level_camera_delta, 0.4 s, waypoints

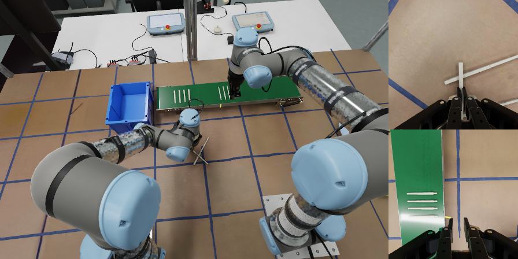R 165 749 572, 0 100 0, 10 0 -99, 22. L -32 929 376, -3 100 2, 69 1 72, 6. Camera 946, -2 89 46, 100 2 0

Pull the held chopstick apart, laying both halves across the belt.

R500500500500500500499 L504473506500497500494
